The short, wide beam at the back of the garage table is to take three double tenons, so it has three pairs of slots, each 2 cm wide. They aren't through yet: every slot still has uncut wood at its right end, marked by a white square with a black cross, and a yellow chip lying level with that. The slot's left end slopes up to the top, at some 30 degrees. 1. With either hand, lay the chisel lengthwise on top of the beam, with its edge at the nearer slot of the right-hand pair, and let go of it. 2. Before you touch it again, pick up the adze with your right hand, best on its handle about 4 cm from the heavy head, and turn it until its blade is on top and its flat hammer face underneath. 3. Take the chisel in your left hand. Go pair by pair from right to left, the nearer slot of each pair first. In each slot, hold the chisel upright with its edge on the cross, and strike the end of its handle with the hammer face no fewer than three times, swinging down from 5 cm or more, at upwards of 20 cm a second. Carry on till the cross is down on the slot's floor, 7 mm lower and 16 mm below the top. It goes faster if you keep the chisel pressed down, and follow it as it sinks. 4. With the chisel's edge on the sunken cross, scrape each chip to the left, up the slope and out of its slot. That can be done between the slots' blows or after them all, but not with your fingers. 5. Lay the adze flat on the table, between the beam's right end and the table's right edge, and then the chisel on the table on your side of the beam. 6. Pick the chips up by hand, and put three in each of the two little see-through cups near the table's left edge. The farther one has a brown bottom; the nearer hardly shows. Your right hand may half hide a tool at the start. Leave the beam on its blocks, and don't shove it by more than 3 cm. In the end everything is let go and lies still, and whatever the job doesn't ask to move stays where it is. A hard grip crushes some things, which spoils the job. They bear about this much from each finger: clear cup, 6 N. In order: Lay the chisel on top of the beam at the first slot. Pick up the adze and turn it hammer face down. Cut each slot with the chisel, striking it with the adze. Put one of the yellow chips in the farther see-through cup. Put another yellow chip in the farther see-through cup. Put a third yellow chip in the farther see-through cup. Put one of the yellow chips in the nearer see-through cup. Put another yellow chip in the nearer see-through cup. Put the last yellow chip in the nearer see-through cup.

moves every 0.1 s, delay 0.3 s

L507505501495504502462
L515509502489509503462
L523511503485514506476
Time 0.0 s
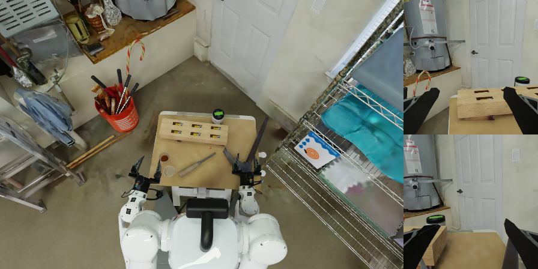C563 R564769363505492600600504496082e544759221 L443753350520501598598502480083e449747210

L528513504482516507495
L530513504481517507500
L531512505482518507500
L530514506482518508500
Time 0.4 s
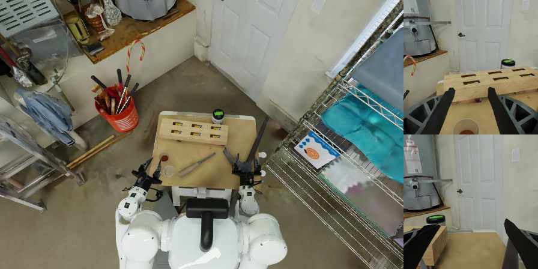C563 R564769363505492600600504496082e544759221 L452761351535525590593501463045e438747214

L531516506482519507500
L530519506482519507500
L529521507481518508500
L529523507481518507500
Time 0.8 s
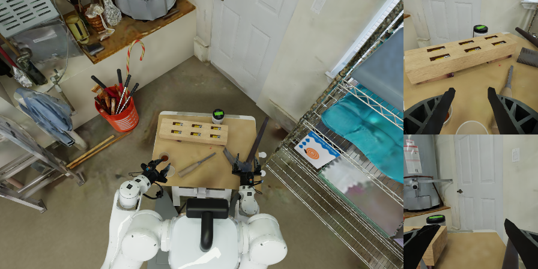C563 R564769363505492600600504496082e544759221 L464769351552553567581495441045e419749231

L528524508482518507500e453463583
L526528508482517508500e459450589
L519533508482517511500
L510517509490511507500e494472557
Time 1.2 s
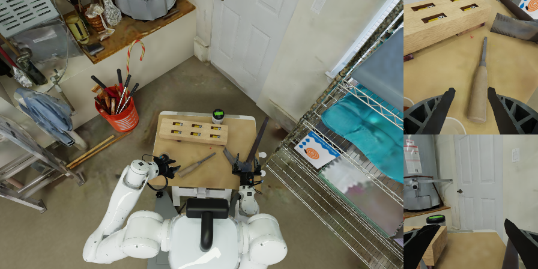C563 R564769363505492600600504496082e544759221 L479780351560573533564481426045e404745259

L501504510497504504500e499485528
L498497507
L499499502
hold
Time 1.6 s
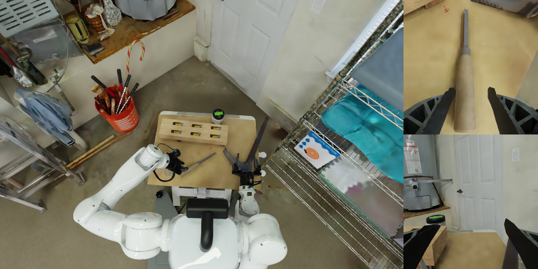C563 R564769363505492600600504496082e544759221 L484788352557582512554474420045e397733281

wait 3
L505507501
L509514502
L515521502
L518525503e509507513
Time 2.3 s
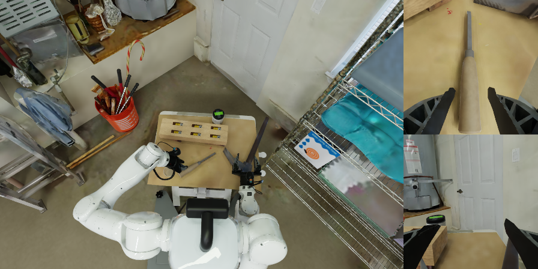C563 R564769363505492600600504496082e544759221 L484788353556582512555475420045e397733283

L521528503500501500500e510507515
L519527504
L512515503
L505504501
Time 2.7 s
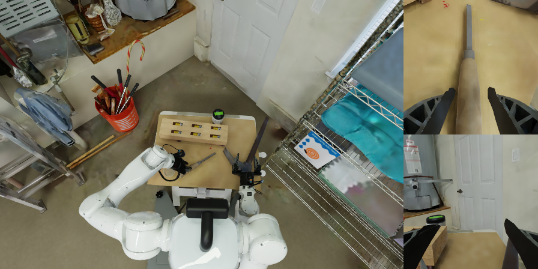C563 R564769363505492600600504496082e544759221 L490799354556582512555474420045e401736286

hold
hold
hold
hold
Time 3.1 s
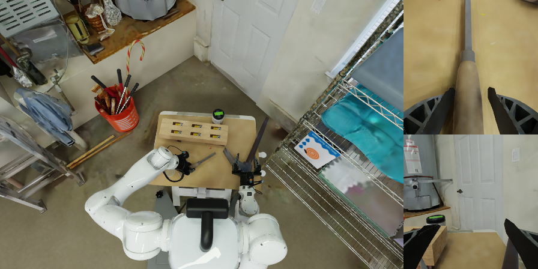C563 R564769363505492600600504496082e544759221 L493803355556582512554474420045e403739289

R501499501499494495460 L500500500500500500464
R502498502498487489460 L500500500500500500464
R506496504497481483473 L500500500500500499479
R506495505497477480492 L500500500500500499480e496491506
R508494506497476478500 L500483501502504501480e492482509
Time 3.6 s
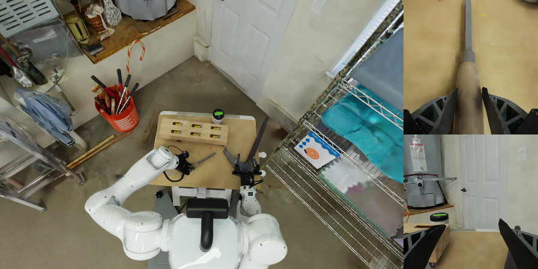C563 R563769363497493600600500503059e549759221 L493803355556582512554475420030e403738289

R509496506496475478500 L498466503505508503480
R509496506497475478500 L500447515511512502490
R509497506497476478500 L499440521514516503490
R508499506497476479500 L497454544518520504490
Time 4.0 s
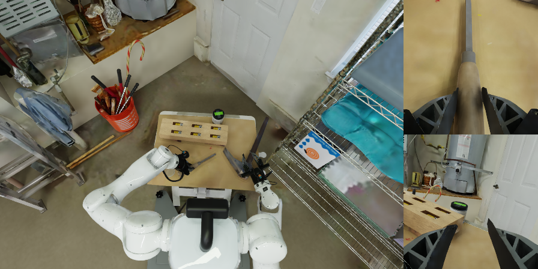C563 R564768365463505593589474537042e573759226 L493799354555583511551476418030e402734291

R508498506497476479500 L495471562521522504490
R508500506496476478500 L493487567519521505490
R507501506496475478500 L495492564517520504490
R508503507497475479500 L497497552513515503490
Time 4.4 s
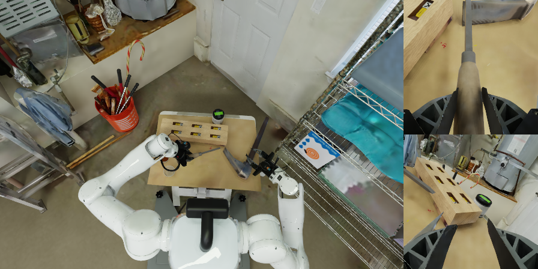C563 R567768366434529570553452570041e600751242 L492781370555582514524501403030e403724302

R508505507497475479500 L497498542511511503490
R508507507496475479500 L499500532508510502490
R508507508497476479500 L499501528507509501490
R507507508497476479500e498479553 L500505521505506501490
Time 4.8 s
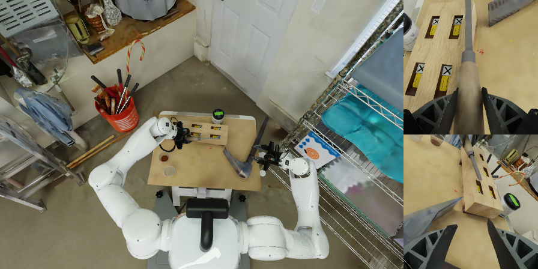C563 R569770367427555540507448585041e613741262 L491780391555582518500522402030e411720313

R506509508497475479500e499468552 L500509515503504501490
R508512508496475479500 L501512509
R509513507496475479500 L501514506
R511516506496475477500 L501509502
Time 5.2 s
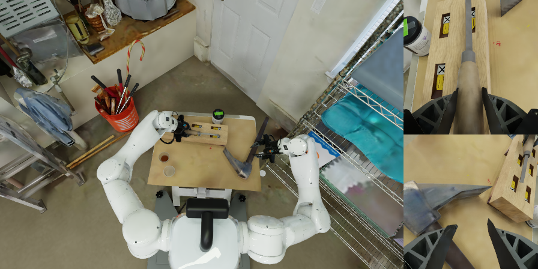C563 R572775369438578510460459582041e614730283 L491782400555582519490529405030e417720318

R511518506496474476500e481453546 L501503500
R511518505496474476500e473460543
R513517506496474476500
R508509504498485486500
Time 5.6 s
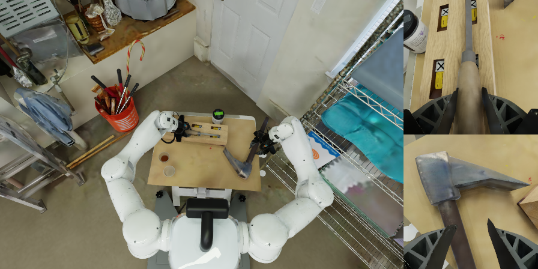C563 R574783370465593486424481562041e611715301 L491786401554582519489529405030e419721319

R504502502499497496500
R504500501
hold
hold
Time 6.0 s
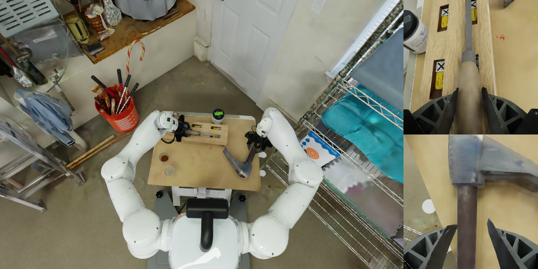C563 R577787371488597477410500544041e603706312 L491786401555582519489529405030e419721319

hold
hold
R499506498500500500517 L500500500500500500515
R499512497500500500517 L500500500500500500515
R499520493500500500509 L498494499499500500512
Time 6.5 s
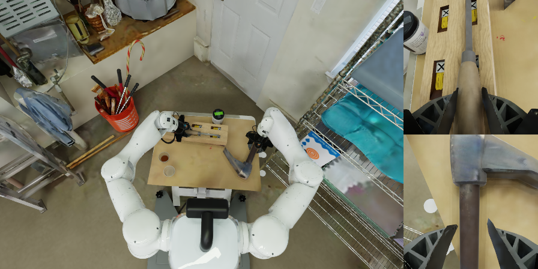C563 R578787372488596476410500544041e603706312 L491786401555581519489529405030e419721319

R499525492e501499500 L496487499
R498527491e499498501 L492477500496499502500
R501525492 L490472500494498504500
R498524492 L485469503490498506500
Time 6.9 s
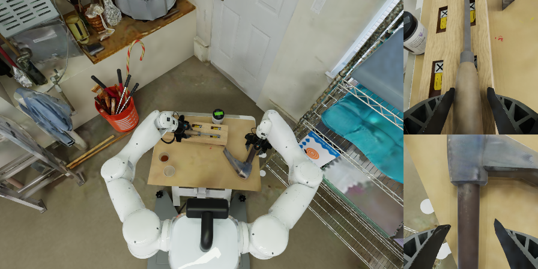C563 R577792370488597477410499544057e604708312 L491785401555582518489528405044e419720320

R498526490 L481471503485499508500
R499516493 L489480506491498505500
R499506496 L499490506
R499501500
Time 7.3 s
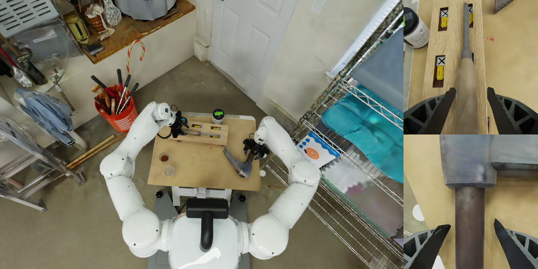C563 R576802368488597477410499544057e603709312 L485775399548587506489513401044e420714322

hold
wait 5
R500500500500501500460
R500500500500501500460
R500500500500500500460
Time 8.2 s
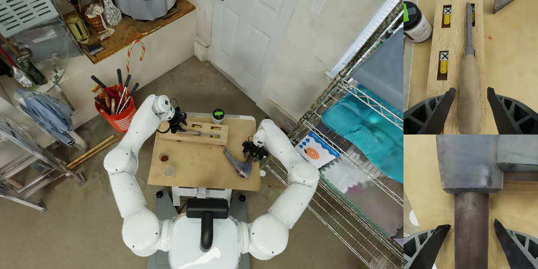C563 R576805366488597477410500544057e603710312 L483772401546589503490508401044e424711325

R500500500500500500469
R500500500500500500469
R500500500500500500469
hold
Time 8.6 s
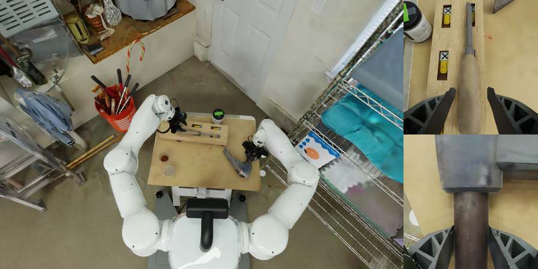C563 R576805366488597477411500545032e604710312 L483772401546589503490508401044e424711326

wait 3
R500488499501501503490
R500477498502503505490
R496459504505506509490
R489445512508507512490
R484439520511509515490
R481439525512510515490
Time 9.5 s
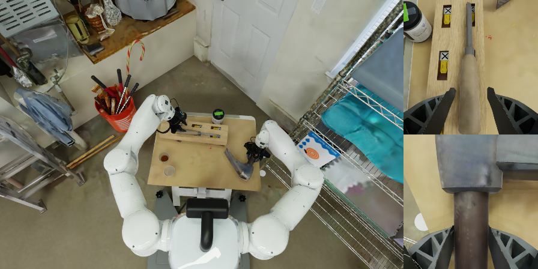C563 R577800364482596478413495549032e608708307 L483772401546589503490508401044e424711326

R478436529513512517490
R475433532515513518490
R475433533516513518490
R476434531517513518490
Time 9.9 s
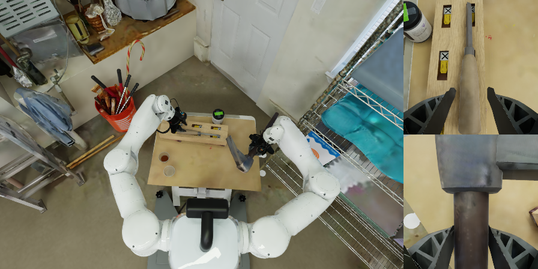C563 R572781369465593492422476558032e615703300 L483772401546589503490508401044e424711326

R476435528519513517490
R478436527520513516490
R478438525521512515490
R479439524521512514490
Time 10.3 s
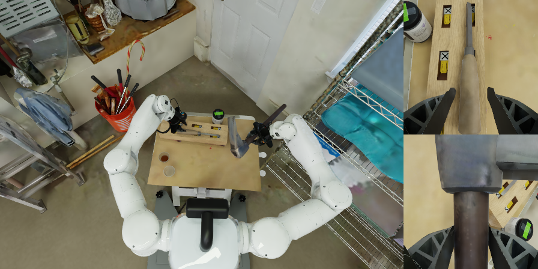C563 R565760380447582520443448564032e620700291 L483772401546589503490508401044e424711326

R480440522522512514490
R481441520522511513490
R482443518522511512490
R482442519522512513490
